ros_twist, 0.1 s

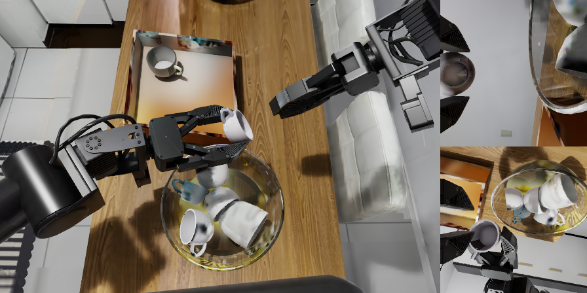R 418 -111 224, -17 79 -59, -20 56 80, 30. L 390 -33 191, 27 -94 -19, 96 28 -3, 61. Camera 146 8 714, 37 -1 -93, -1 -100 1

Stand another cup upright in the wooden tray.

right_twist: {linear: {x: 0.000, y: -0.004, z: -0.004}, angular: {x: 0.00, y: 0.00, z: 0.00}}
right_gripper: {position: 0.029}
left_twist: {linear: {x: 0.016, y: -0.008, z: -0.008}, angular: {x: -0.12, y: -0.12, z: -0.01}}
left_gripper: {position: 0.021}
